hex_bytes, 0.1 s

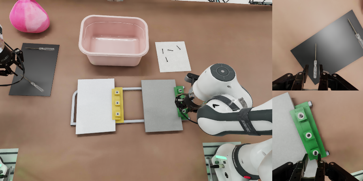R 308 790 226, 2 100 -5, 96 -3 -29, 24. L -443 742 371, 0 100 0, 56 -1 83, 27. Camera 859, 9 92 37, 99 -10 0

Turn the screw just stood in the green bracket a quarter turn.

800803818800800800BBF800800800800800800ACE
